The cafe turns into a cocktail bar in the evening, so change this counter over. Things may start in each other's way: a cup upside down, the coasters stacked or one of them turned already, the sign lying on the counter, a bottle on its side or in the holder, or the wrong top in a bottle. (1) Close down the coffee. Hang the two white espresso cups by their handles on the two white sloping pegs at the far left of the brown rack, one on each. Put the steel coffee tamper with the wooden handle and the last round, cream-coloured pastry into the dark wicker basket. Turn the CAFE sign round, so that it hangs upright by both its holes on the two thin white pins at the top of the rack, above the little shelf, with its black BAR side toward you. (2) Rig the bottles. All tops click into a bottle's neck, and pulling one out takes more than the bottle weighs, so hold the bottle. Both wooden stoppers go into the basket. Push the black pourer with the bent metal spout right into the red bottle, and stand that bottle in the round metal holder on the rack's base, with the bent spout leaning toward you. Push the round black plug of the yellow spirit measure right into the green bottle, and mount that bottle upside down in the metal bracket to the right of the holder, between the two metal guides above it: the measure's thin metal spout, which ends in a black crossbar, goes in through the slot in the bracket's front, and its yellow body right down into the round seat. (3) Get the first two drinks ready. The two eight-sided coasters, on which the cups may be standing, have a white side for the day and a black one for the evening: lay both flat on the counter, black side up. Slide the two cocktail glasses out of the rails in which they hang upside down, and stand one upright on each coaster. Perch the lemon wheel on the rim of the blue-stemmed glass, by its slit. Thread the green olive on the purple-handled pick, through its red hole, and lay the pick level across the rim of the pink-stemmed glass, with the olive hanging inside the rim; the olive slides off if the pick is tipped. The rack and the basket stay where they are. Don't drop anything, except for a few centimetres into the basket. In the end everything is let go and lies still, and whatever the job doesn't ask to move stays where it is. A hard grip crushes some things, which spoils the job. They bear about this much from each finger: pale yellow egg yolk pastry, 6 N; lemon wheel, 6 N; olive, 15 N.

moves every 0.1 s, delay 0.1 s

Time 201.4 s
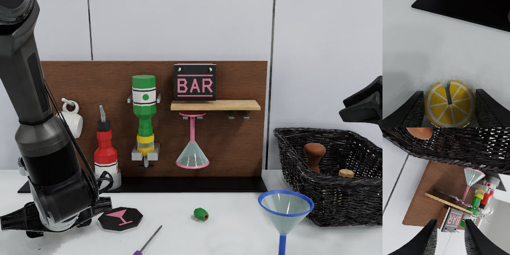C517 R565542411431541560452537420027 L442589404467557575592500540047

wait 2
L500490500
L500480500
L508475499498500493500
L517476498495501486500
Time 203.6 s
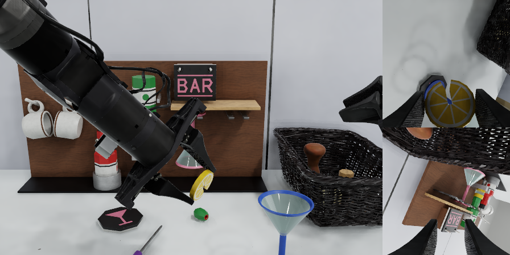C517 R565542411431541560452537420027 L506558373565571529558430542047

L537481463486511486500
L534486464485510488500
L530492468485509490500
L527495472486508491500
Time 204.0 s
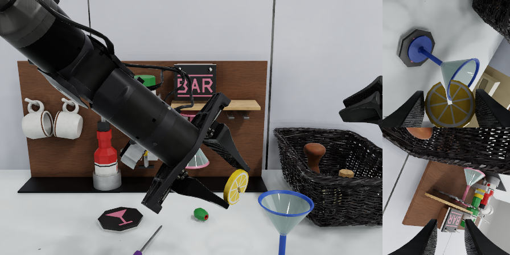C517 R565542411431541560452537420027 L516555363575565512553430547047

L522498482490506493500
L518499491494504494500
L513496496497503495500
L510493497499503495500
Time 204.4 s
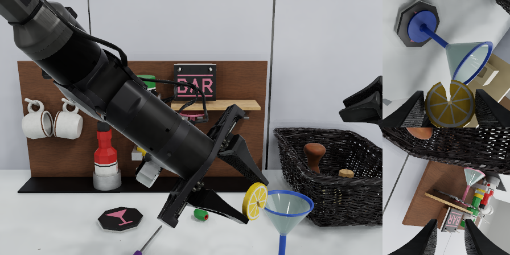C517 R565542411431541560452537420027 L520557358577563503552434553047

L509491496500503496500
L508490496501503496500
L508490496500503496500
L508491496500503496500
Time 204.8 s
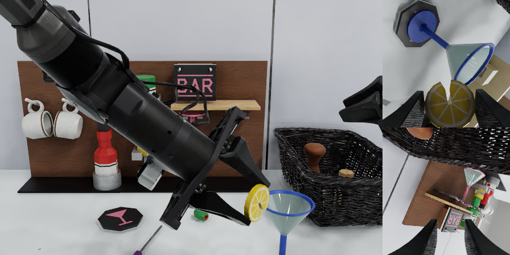C517 R565542411431541560452537420027 L521557358578563502552433554047

L507492497500503497500
L504495497
L502498498
hold
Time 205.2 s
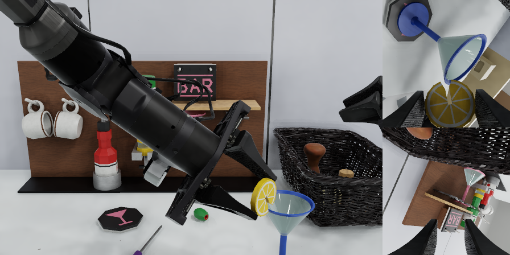C517 R565542411431541560452537420027 L523555358580560501551432552047

hold
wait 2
L502503501
L504505503
L504506503
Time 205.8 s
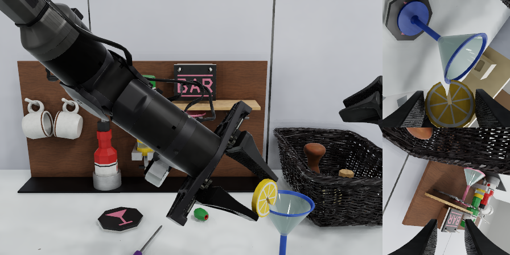C517 R565542411431541560452537420027 L523556357580560500551432552047

L503506504499500501500
L502504503
L501502502
hold
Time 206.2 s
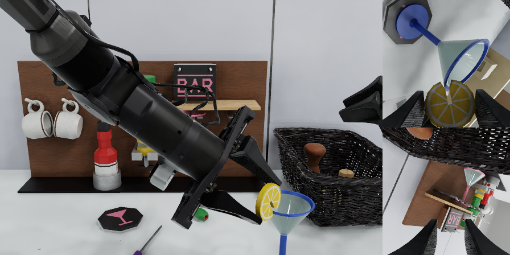C517 R565542411431541560452537420027 L524557358580560500552432552047

hold
hold
L501505502500500500500
L503508504501500499500
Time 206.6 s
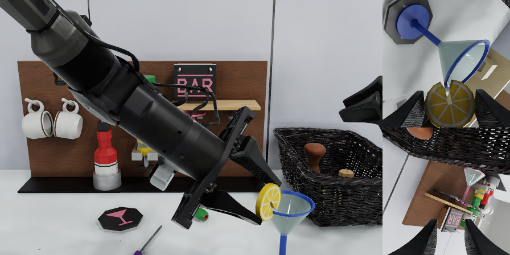C517 R565542411431541560452537420027 L524558359579561499552433553047

L504511505
L504510506501500498500
L503506505
L501502504
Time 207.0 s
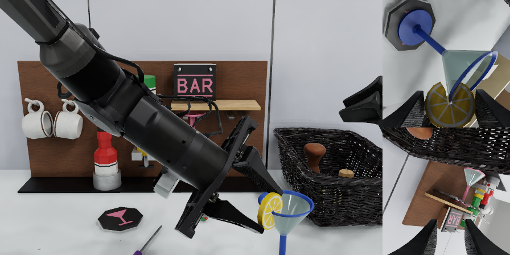C517 R565542411431541560452537420027 L525561359580560499552432552047

L500500503
L500500502
L499500502
L499500502
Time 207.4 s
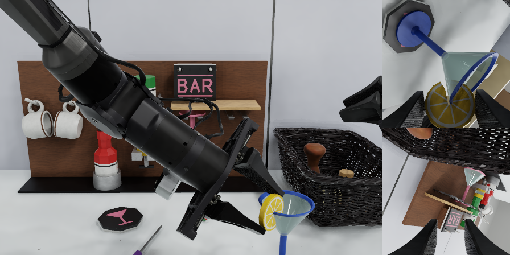C517 R565542411431541560452537420027 L526561360580560499552432552047

hold
hold
L500500501500500500508
L500500500500500500508
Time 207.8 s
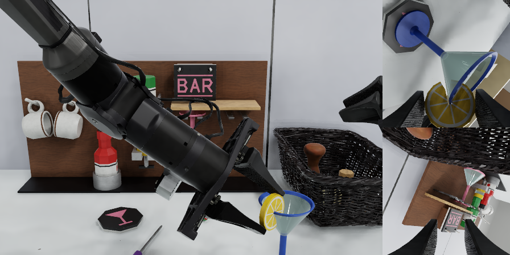C517 R565542411431541560452537420027 L526561360580560499551431552048

hold
hold
hold
hold
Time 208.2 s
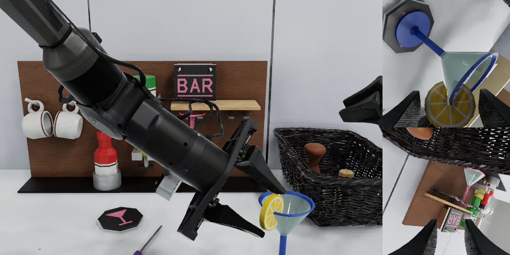C517 R565542411431541560452537420027 L526562360580560499551431552054

L491494500
L483489500
L474482499
L470480498
L472487500502500503500
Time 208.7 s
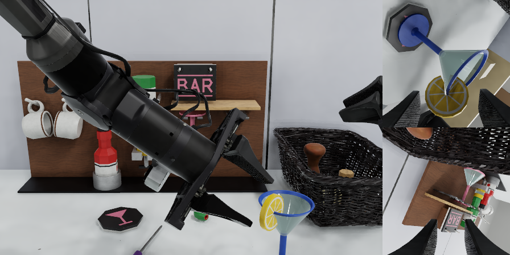C517 R565542411431541560452537420027 L521557361581559500550431551054

L475495504503499505500
L478513518510498511500
L479528531515496516500
L478537545522495521477
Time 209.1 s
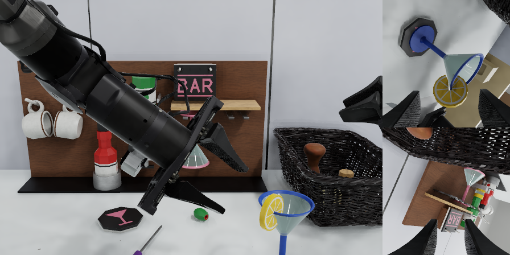C517 R565542411431541560452537420027 L513556364577563504554431548054

L476540555527495524477
L475536561530496525489
L475530562531497525500
L476522563533497525500
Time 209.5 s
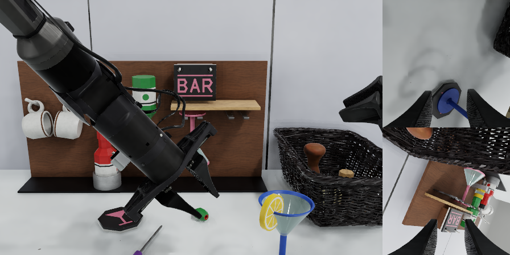C517 R565542411431541560452537420027 L506569380559577525569436533032

L476515564535498525500
L479505565537499525500
L481498565538500525500
L486487563540501524500
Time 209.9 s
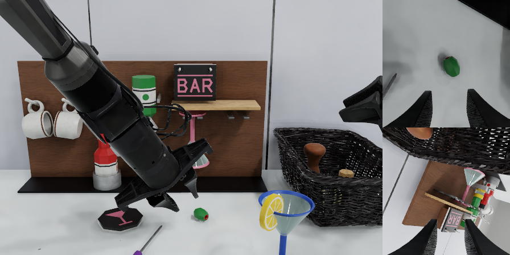C517 R565542411431541560452537420027 L498576400537576553585449514032

L489480560541502523500
L496469555543503522500
L502462550544504521500
L508457540543504519500
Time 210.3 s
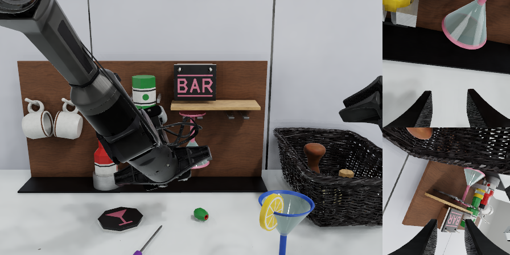C517 R565542411431541560452537420027 L494573418522556580596472494032

L513454532542504517500
L515458524535504512500
L515463518529504509500
L512474517519503504500
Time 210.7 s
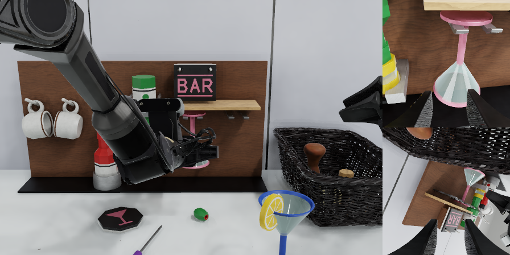C517 R565542411431541560452537420027 L496564429519525595598495482032

L509482517512502502500
L506488512507501500500
L503490506505500500500
L501491502504500500500
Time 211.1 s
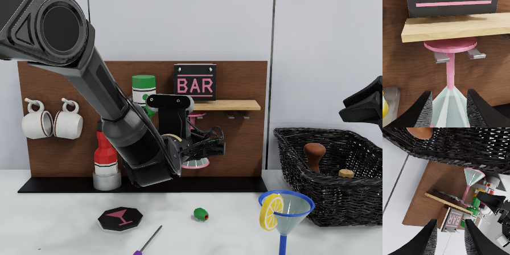C517 R565542411431541560452537420027 L500560434521515597598500479032

L501492501503500500500
L500492501503500499500
L500492501503500499500
L500492501503500499500
L500493501
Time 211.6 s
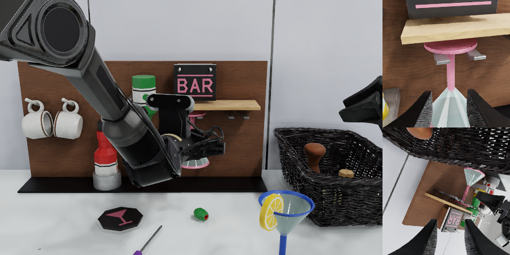C517 R565542411431541560452537420027 L500560434521515597598501479032

L500494501
L500496501
L500498500
hold
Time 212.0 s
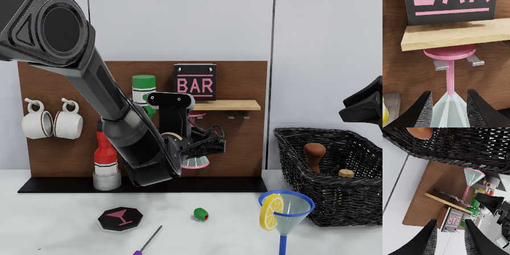C517 R565542411431541560452537420027 L500559434521513597598501479032

hold
hold
hold
L502500508
L503500515
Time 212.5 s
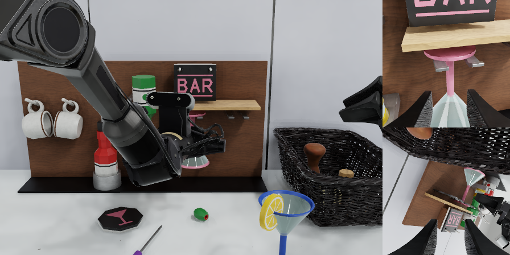C517 R565542411431541560452537420027 L500558434521512597598501479032

L505503521
L506509522
L505512518497500502500
L504512515497500502500
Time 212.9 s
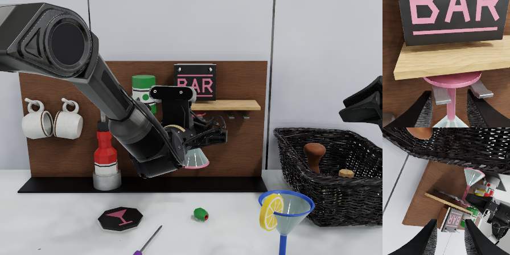C517 R565542411431541560452537420027 L501556441521509597598499479032

L502511509497500502500
L501510504497500502500
L501510501497500501500
L501509500497500501500
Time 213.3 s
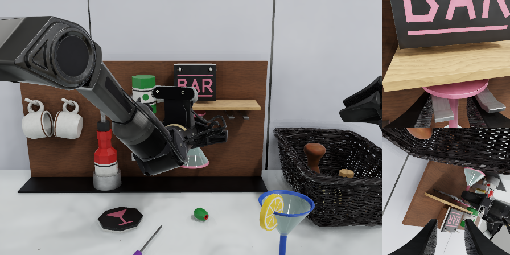C517 R565542411431541560452537420027 L502557444520510597598500479032

L500509500497500501500
L500509500497500501500
L500508500
L500505500
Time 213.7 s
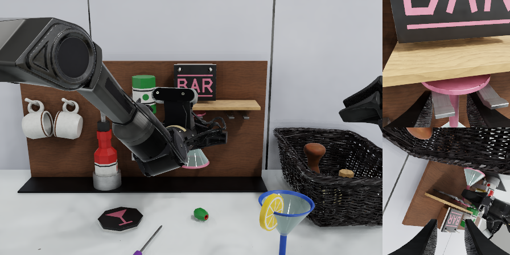C517 R565542411431541560452537420027 L502559445520511597598500480032

L500502500
hold
hold
hold
L500500500500500500469
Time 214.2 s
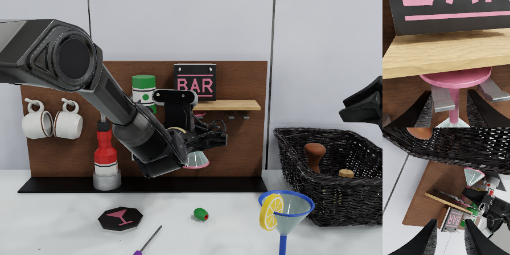C517 R565542411431541560452537420027 L502560444520512597598500480032

L500500500500500500469
L500500500500500500484
L500500500500500500493
L500500500500500500493
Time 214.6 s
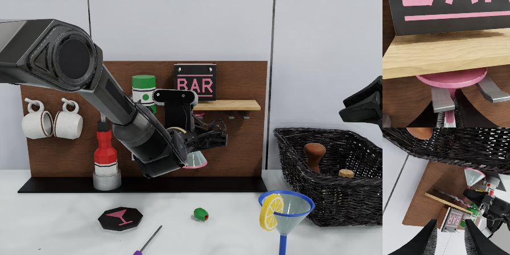C517 R565542411431541560452537420027 L502560444520512597598500480009

L500500500500500500493
L499498490
L499496480
L498496469
L499497463
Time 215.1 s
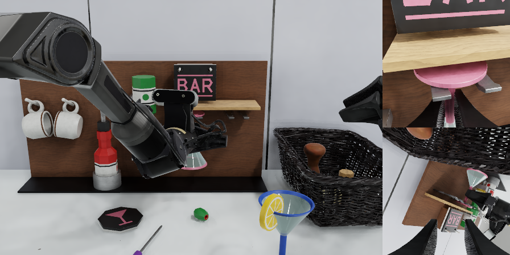C517 R565542411431541560452537420027 L501559441520513597598501479008

L500499460
L500498459
L501491464498498493493
L503483469497498488493
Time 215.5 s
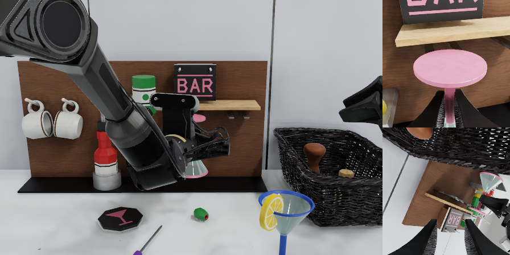C517 R565542411431541560452537420027 L501559429520514597598502479009

R491496505503497497540 L507471477493497479493
R482492509506494495540 L509460483491496472493
R465484516512489491540 L508457487489495466493
R452479522517485487531 L507459489488494463493
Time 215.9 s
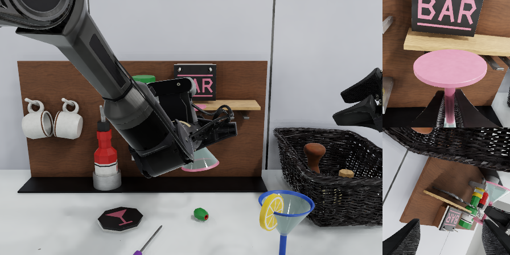C517 R562540412430541559456541420067 L503551422519517597596478485009

R443476522520484486518 L504460493489492459493
R440476521521484486506 L501459497490490457493
R442476516520485488500 L497458502492488454493
R445477513519487489500 L494458506494486453493
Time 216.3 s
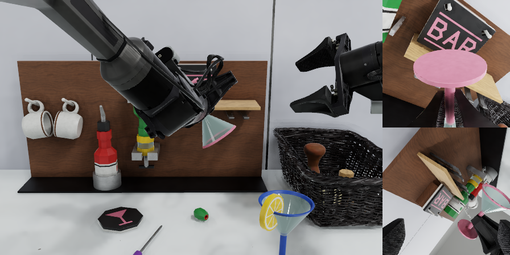C517 R543532418425538554478562425091 L504539421516521596578438500009

R455483511515490492500 L493463508496485455493
R464489511512493494500 L492468509497485459493
R474498511507496496500 L495478509497488465493
R482504512504499497500 L497485509497490470493
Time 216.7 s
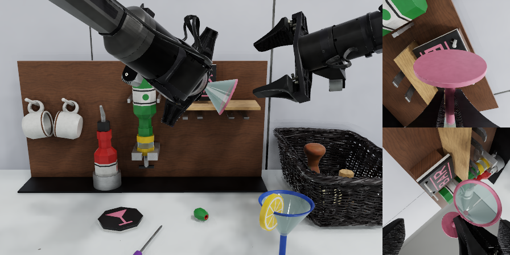C517 R527526421421535550492575434091 L502529424509520597539409516009

R490505510 L500494509497493478493
R496504507 L502503509497495484493
R499501505 L502504506498497492493
R499500504 L502503503499499496493
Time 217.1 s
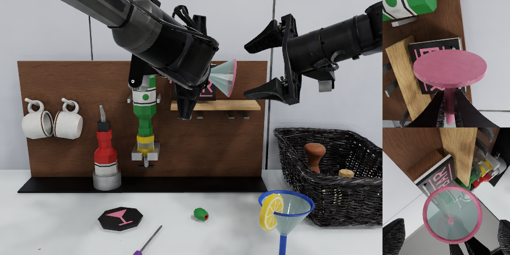C517 R525527423422536551493576435091 L502527427506522597514403521009

R499500504
R499500504 L501498501
R499500503 L501497500
R499501502 L501497500
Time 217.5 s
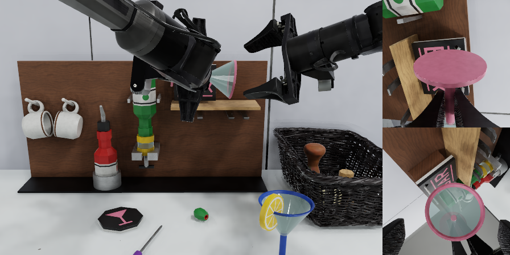C517 R525527423422536551493576436091 L503528427505523597512403522009

hold
L501498500
hold
hold
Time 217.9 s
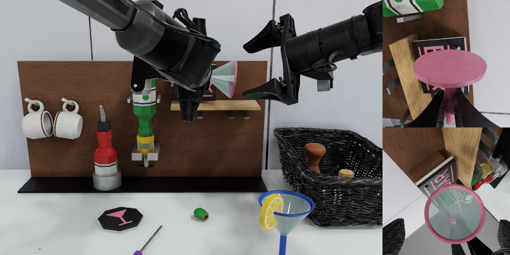C517 R524527424422536551493577436091 L503528427505523597512403522009

hold
R495503503
R490506506500500501500
R486508508
R485508509
R487505509
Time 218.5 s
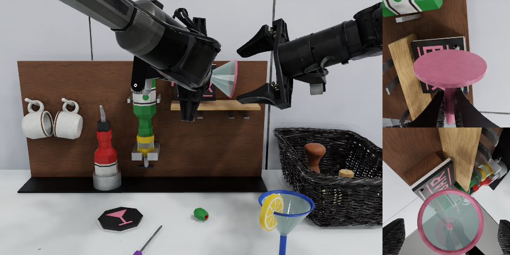C517 R521530425422537551495577436091 L503528427506522597512403522009

R488503509
R493500506
R497498503
R499497502499502502500
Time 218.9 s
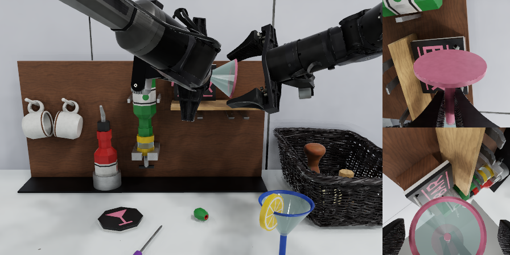C517 R518532427422537551495577436091 L503528427506522597512403522009

R500497501499502502500
R500497501499501502500
R500497501499501503500
R500497500
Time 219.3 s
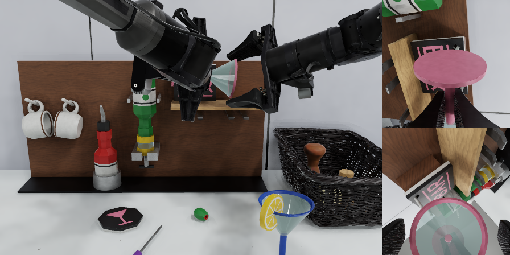C517 R518532428422536551494577437091 L503528427506522597512403522009

hold
hold
hold
hold
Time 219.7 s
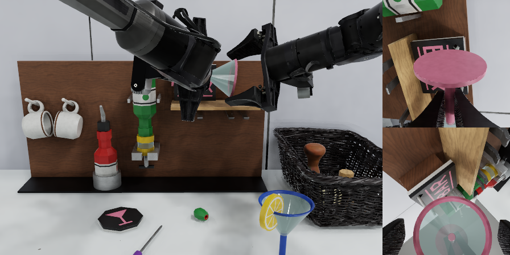C517 R517531428422535552492577436091 L503528427506522597512403522009

R500501499499500500468
R499501499499499500468
R499501499499499500482
R499500499500500500489
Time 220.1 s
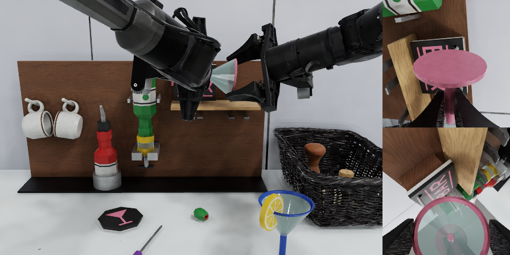C517 R517531428422535552492576436072 L503528428506522597512403521009

R499500499500499499489
R500500499500499499489
L500500500500500500520
L499500500500500500520
L499500500500500500514
